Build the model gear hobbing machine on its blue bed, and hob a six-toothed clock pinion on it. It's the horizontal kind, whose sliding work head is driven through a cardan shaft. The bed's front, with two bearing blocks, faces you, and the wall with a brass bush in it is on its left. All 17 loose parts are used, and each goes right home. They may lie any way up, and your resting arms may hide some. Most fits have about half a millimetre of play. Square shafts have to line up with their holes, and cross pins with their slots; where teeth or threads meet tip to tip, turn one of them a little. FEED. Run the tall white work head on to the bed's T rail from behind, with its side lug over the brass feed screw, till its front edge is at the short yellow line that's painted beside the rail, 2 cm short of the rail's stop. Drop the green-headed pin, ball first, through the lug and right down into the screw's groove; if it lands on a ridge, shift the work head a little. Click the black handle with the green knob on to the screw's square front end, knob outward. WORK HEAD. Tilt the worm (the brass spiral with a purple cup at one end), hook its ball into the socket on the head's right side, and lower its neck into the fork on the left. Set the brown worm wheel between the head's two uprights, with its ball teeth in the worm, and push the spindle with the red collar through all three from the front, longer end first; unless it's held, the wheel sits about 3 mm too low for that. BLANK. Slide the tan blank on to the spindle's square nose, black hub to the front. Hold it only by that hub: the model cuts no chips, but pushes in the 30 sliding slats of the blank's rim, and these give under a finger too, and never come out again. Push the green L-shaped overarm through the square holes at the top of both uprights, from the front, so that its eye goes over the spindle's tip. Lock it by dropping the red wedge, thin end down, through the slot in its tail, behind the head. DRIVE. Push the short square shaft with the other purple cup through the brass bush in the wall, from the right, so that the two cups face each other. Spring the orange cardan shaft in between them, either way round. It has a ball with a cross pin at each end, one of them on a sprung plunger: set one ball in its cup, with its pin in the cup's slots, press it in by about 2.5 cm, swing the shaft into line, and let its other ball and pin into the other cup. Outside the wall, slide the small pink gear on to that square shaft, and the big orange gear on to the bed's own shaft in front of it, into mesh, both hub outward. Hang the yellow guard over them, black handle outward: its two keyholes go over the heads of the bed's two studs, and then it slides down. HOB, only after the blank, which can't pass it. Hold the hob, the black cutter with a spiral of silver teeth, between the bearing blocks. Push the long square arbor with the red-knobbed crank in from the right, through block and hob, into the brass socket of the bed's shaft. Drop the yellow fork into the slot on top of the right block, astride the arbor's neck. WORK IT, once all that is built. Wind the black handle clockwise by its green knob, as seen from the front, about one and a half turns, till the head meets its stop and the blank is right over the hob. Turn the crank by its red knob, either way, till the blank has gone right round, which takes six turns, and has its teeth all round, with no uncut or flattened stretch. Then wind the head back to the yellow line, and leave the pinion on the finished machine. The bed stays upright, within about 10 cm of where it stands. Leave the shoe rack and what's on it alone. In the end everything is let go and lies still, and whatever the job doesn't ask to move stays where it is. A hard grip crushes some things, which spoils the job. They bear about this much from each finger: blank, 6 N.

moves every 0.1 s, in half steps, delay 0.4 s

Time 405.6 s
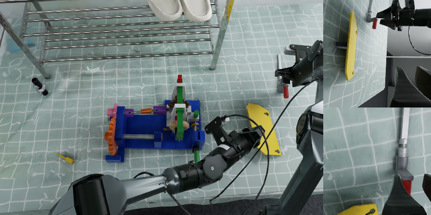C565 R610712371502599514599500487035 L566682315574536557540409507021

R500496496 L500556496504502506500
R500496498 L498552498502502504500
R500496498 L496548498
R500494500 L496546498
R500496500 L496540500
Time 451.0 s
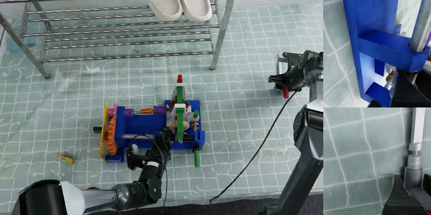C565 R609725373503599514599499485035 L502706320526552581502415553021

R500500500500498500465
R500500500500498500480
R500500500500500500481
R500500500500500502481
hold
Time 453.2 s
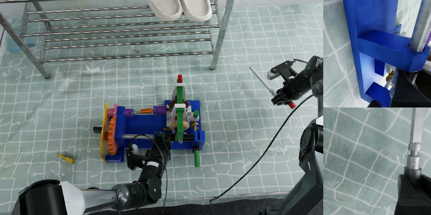C565 R598711353495599510586499550020 L502706320526552581502415553021

R468482452508454500490
R468484452510452501490
R466486452510452501490
R466488452510454501490
R467488450510454501490
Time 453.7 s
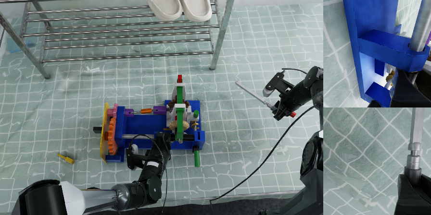C565 R593709342492599510566498575020 L502706320526552581502415553021

R467492450508454500490
R467494448508454500490
R467496448508456502490
R468496452508460502490
R474496465508470502490
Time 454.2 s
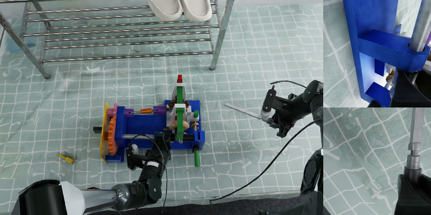C565 R587708331487599510539496592020 L502706320526552581502415553021

R473494479506478502490
R471494486506486502490
R470494490506490502490
R472494493504492502490
R474494493504494502490
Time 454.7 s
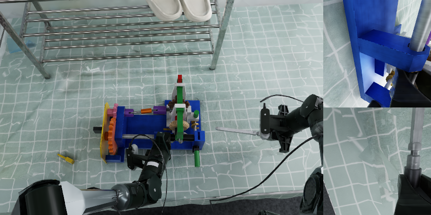C565 R582708321484598509513493599020 L502706320526552581502415553021

R476494493504494502490
R478494493504494502490
R478494493504494502490
R484494495
R488494497
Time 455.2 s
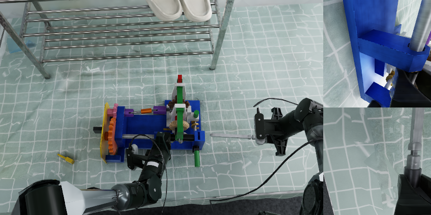C565 R578709319483598509506492600020 L502706320526552581502415553021

R492492500
R494492500
R494492500
R494492500
R494496500
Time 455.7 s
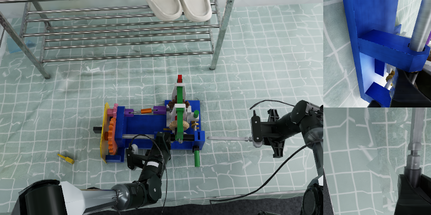C565 R575709318483598509503492600020 L502706320526552581502415553021

R496498500
hold
hold
hold
L500500500500500500509
hold
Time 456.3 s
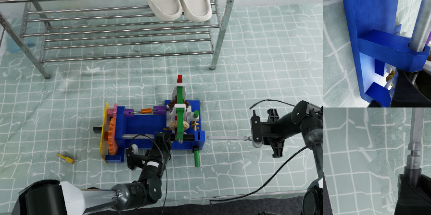C565 R575708318482598510503490599020 L502706320526552581502415553021

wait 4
R498500500502502496490
R498500498504502494490
R494500500506504494490
R492500500504504496490
R490500501504502498490
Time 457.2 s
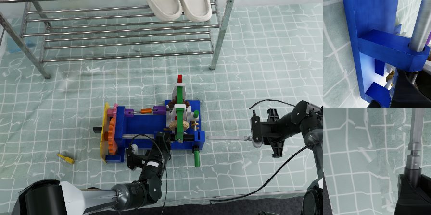C565 R574708318482598510503490599020 L502706320526552581502415553021

R494502502
R492502502504502500490
R488500501
R488500501504504500490
R486500501504502500490
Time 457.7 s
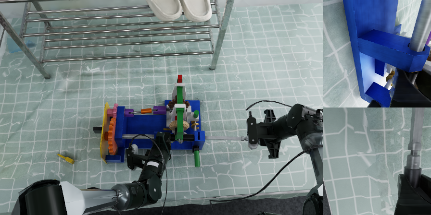C565 R572708318483598513503487599020 L502706320526552581502415553021

R484500501506502500490
R488500501
R486500501504504500490
R486500501504504500490
R488500501
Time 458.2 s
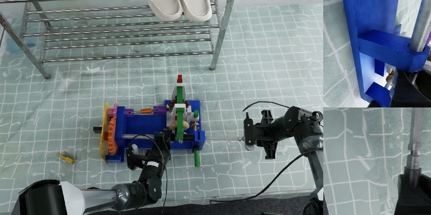C565 R570708318483597516503484599020 L502706320526552581502415553021

R488500503506502498490
R488502503506502498490
R490502503
R492502502502500496490
R492500502
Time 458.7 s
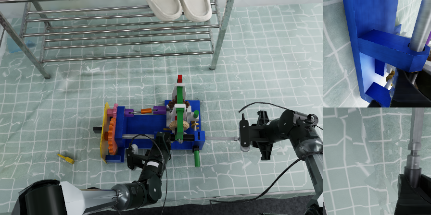C565 R566708318483597519503482598020 L502706320526552581502415553021

R492500502
R492500502
R492500504502502500490
R490500503
R490498503
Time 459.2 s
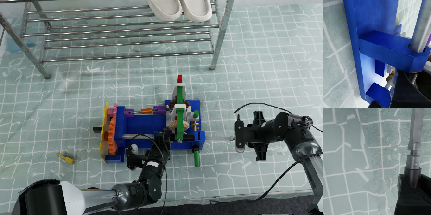C565 R563708318484596521503479598020 L501706320526552581502415553021

R486498503
R486498503
R492498504
R492498506
R490498507
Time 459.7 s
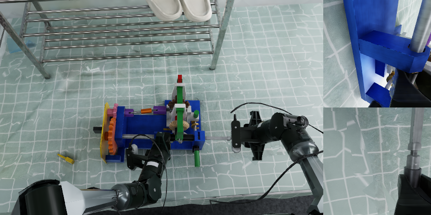C565 R561708318483596521503479598020 L501706320526552581502415553021

R490498507
R492498508
R494500508502500496490
R496500506
R498500504502498498490
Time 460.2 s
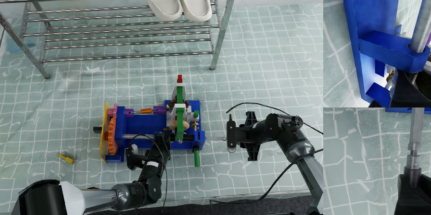C565 R557708318483596521504480598020 L501706320526552581502415553021

R500498504
R502500504
R504500504
R504500504
R504500504
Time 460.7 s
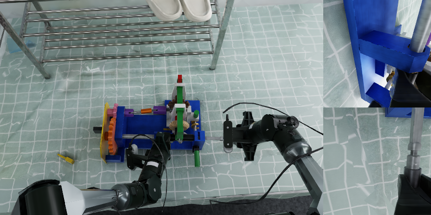C565 R556708318483596521504479598020 L501706320526552581502415553021

R502500504
R502500504
hold
hold
L500500500500500500518
L500500500500500500518
L500500500500500500510
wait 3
R498500500
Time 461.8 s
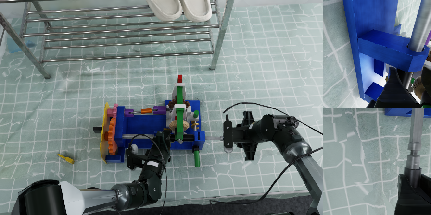C565 R556708318484596522503478598020 L502706320526552581501415553038

R496500500502500498490
R490498501
R484498503
R480500499506502500490
R476502497514502503490
R476502497518504503490
R478500497522504503490
R478500497522504501490
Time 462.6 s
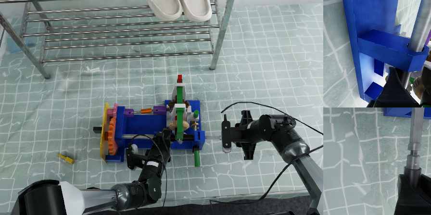C565 R555707319485596523501477597020 L502706320526552581501415553039

R480498497522502501490
R480498497522502501490
R482498497522502501490
R484498499522502503490
R486500499520502503490
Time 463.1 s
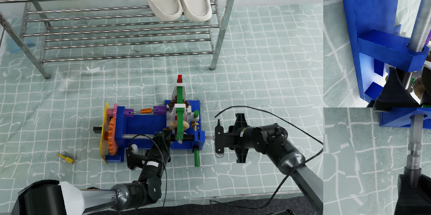C565 R550708319485593535501465594020 L502706320526552581501415553039

R488500497520502503490
R488498497520502503490
R488500497518502503490
R488500497518502503490
R488500497518502503490
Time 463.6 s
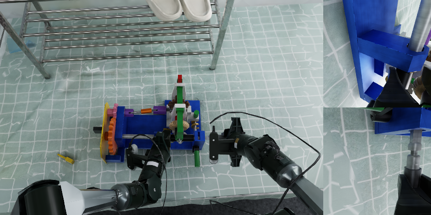C565 R546708320485587547501452588020 L502706320526552581501415553039

R490500495518502503490
R492500496510502505490
R494502496504500506490
R494502496
R494502496
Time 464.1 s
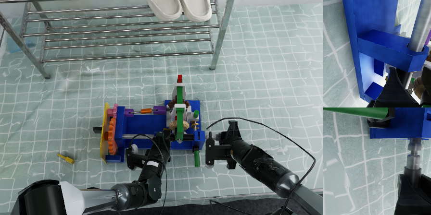C565 R544707320486580558501441581020 L502706320526552581501415553039

R494502496
R496502496
R498500496
hold
hold
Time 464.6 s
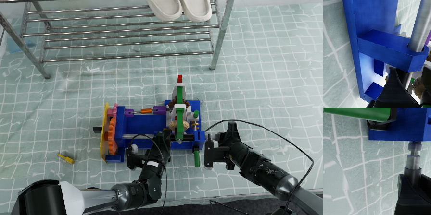C565 R544707320486578561500439579020 L502706320526552581501415553039

hold
hold
R500500500508502496490
R500500500514502495490
R500500500512504497490
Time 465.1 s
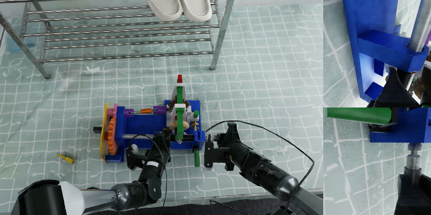C565 R543708320485578560502439579020 L502706320526552581501415553039

R502500502506502496490
R500498504
R494498506
R492498504500500498490
R490498503500498500490
R490498503
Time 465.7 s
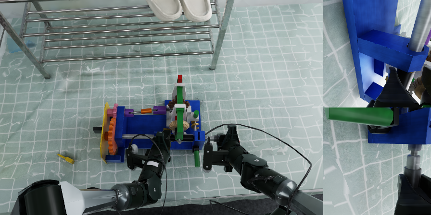C565 R543708319486575565502435576020 L502706320526552581501415553039

R490498503
R490498503
R490498503
R490498503
R490498503
R490498503
R492500502
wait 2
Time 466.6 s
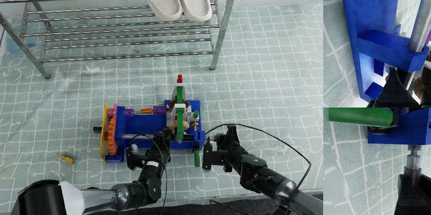C565 R543708319486575565503435576020 L502706320526552581501415553039

hold
hold
R498500502
R496500502502502498490
R496500502
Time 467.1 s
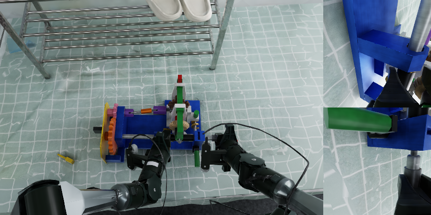C565 R541707320485575565502435576020 L502706320526552581501415553039

hold
R498500502
R494500502
R496500502
R500500502
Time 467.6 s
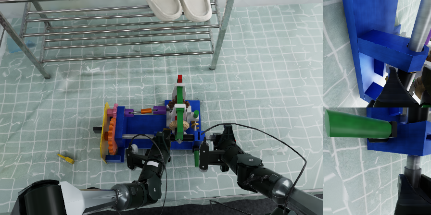C565 R540707320485574565502434575020 L502706320526552581501415553039

R502500500500502498490
hold
hold
hold
hold
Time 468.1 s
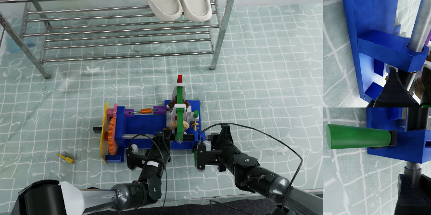C565 R538707320485574565502434575020 L502706320526552581501415553039

hold
hold
hold
R496500500500498500490
R490498499500498502490
R488498501
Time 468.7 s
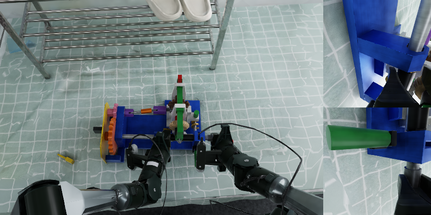C565 R538707320485574565502434575020 L502706320526552581501415553039

R484496499500496504490
R480496499500494504490
R484496499
R488496501500498502490
R490496499
R492496500
R488496501
R482496501
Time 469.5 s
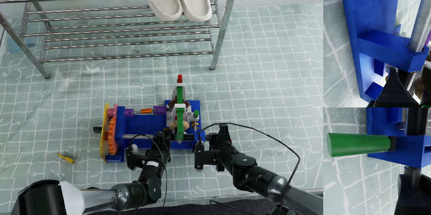C565 R537707320485574565502434575020 L502706320526552581501415553039

R482496501
R480496499502496504490
R478494499502494506490
R472492497502492508490
R468492496501490510490
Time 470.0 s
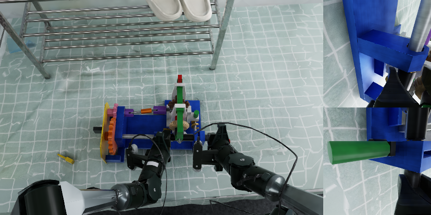C565 R536707320485574565502434576020 L502706320526552581501415553039

R464490496501488510490
R464490496499488510490
R464490496499488510490
R470492496499492510490
R476494497500492508490
